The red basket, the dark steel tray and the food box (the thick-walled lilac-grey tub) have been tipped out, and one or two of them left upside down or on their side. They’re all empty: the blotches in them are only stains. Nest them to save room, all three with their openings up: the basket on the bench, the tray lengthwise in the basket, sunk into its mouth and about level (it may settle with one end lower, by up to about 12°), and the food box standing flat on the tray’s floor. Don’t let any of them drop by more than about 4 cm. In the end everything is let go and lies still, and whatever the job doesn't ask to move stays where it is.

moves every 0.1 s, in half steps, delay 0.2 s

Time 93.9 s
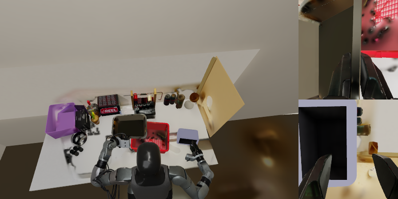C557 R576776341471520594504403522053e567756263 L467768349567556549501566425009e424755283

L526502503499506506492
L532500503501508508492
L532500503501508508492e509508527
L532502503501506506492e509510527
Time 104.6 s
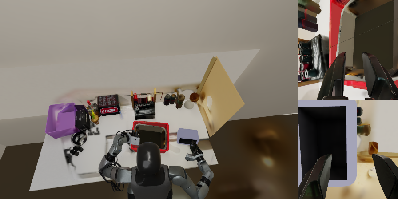C557 R576776341471520594504403522053e567756263 L481766351568562540489562422021e430760297

L464488506502490496500
L462488506502490496500
L462486506502490496500
L462486506502490496500
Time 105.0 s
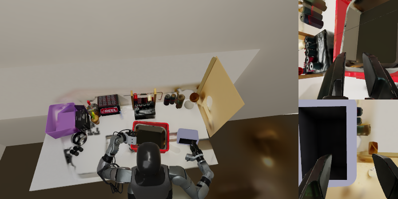C557 R576776341471520594504403522053e567756263 L477764352568559544494564424021e429759294

L462488506502490496500
L466490504502490496500
L438468506503482494500
L411444511507472491500
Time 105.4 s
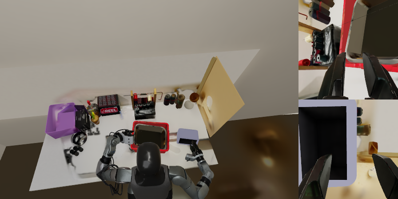C557 R576776341471520594504403522053e567756263 L471761353567555550500568426021e427759291

L395424511507466491500
L394416507507466491500
L430446501501476494500
L464476498497488494500e489482491
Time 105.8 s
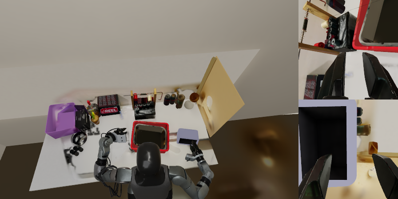C557 R576776341471520594504403522053e567756263 L458751355560549563513572431021e426757289

L488498497496496496500e493488491
L492502499
L494502499
L494504499
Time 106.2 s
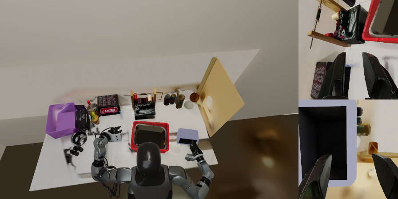C557 R576776341471520594504403522053e567756263 L452746355557547568519572434021e424754288

L496504498
L496504500
hold
hold
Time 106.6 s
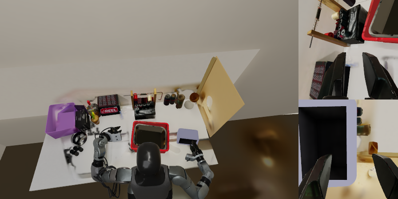C557 R576776341471520594504403522053e567756263 L451746355557548567520571433021e424754288

hold
hold
R497504528
R494510559
R495514549
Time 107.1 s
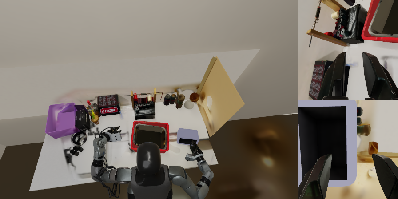C557 R576776342471520594504403522053e567756263 L451746355556548567520571433021e424754288

R498520538
R496520539
R496516539
R499516526
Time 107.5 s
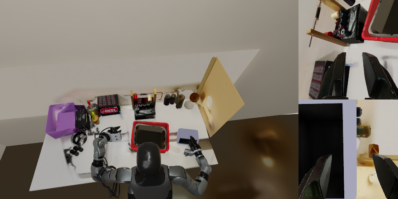C557 R575777352470519594504402521053e568759270 L451746355556548567520571433021e424754288

R499512512496500498493
R501508506498500498493
R500504502
hold
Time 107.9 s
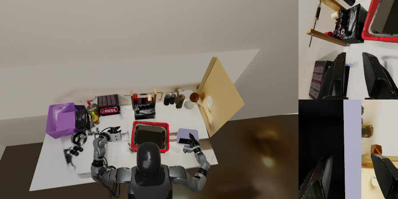C557 R575778356471520594504403522047e569760274 L451746355556548567520571433021e424754288

hold
hold
R498502502500498500460
R500502500500500500460
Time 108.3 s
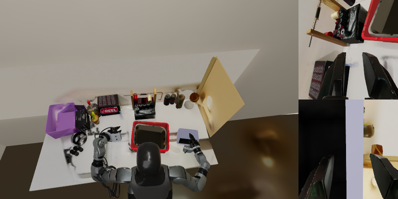C557 R575779356471520594504403522046e569760274 L451747355557548567520571433021e424754288

R498502500500500500469
R498506496496500500479
R498506496496500500479
R498506496498500502479
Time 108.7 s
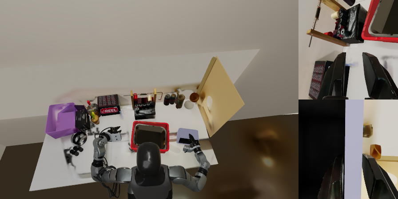C557 R575778356471520594503402521021e569760274 L451747355557548567520571433021e424754288

hold
R498504498
R498480498
R498458498496498502490
R498426500
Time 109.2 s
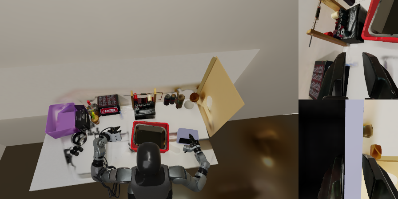C557 R575778356471520594504403522021e569759274 L451747355557548567520571433021e424754288

R505400506504502500490
R505410512512502501490
R503440512512502501490
R505468510510502499490
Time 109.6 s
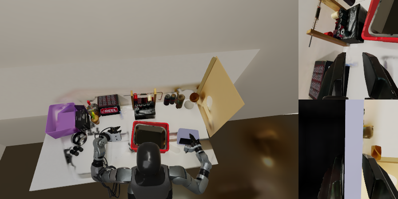C557 R574769355470526592504404528021e570757271 L451747355557548567520571433021e424754288

R507472509510502499490
R507474509510502499490
R507474507508502499490
R505478508508502499490
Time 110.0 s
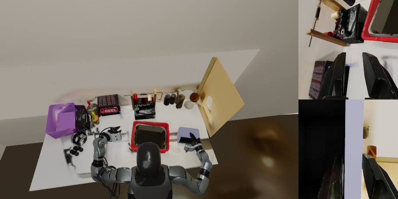C557 R574768355470525592504404528021e571756271 L451747355557548567520571433021e424754288

R501484506
R500492504
hold
hold
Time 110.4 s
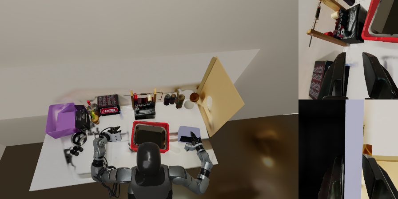C557 R575765356471522593504403525021e571756271 L451747355557548567520571433021e424754288

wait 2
R487490513488490505490
R475480529475482513490
R464474536468478519490
R459478534462480522490
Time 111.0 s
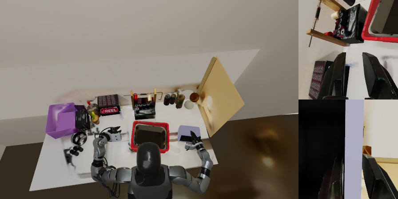C557 R574763358468525591503404528021e573755273 L451747355557548567520571433021e424754288

R457480531460482522490
R453478529458482522490
R448482523456484521490
R444484522456486521490
